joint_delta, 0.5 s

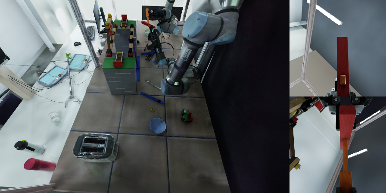R joints 20 -62 117 -1 62 -131, 402 -38 566, 61 73 30, -69 31 65, 20. L joints -18 -130 -85 -233 -68 301, 371 47 492, 37 -61 70, -70 31 64, 20. Camera 384 1118 1019, 2 -57 -82, -100 -5 1

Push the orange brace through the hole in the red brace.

R491511486508495492481 L500500500500500500480
